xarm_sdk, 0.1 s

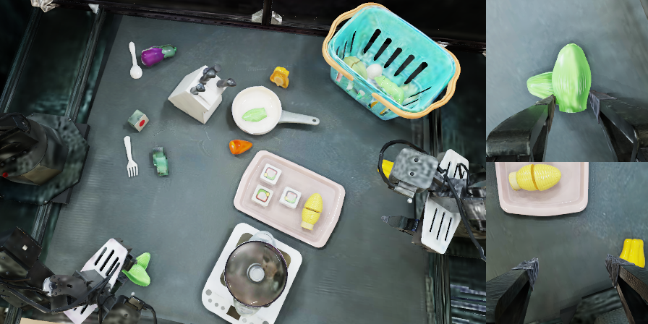R -29 -262 152, 11 34 -94, 95 -32 -1, 62. L -212 224 16, 7 -23 -97, -88 44 -16, 31. Camera -139 -1 699, 26 2 -96, 12 -99 1
right.set_servo_cartesian([-28.6, -261.9, 152.1, -179.5, -20.6, 71.2])
right.set_gripper_position(841)
left.set_servo_cartesian([-211.8, 224.1, 16.0, -170.4, -10.0, -118.2])
left.set_gripper_position(421)

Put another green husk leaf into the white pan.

right.set_servo_cartesian([-28.7, -262.1, 152.2, -179.6, -20.6, 71.3])
right.set_gripper_position(845)
left.set_servo_cartesian([-210.4, 222.3, 24.5, -170.4, -10.0, -118.0])
left.set_gripper_position(375)
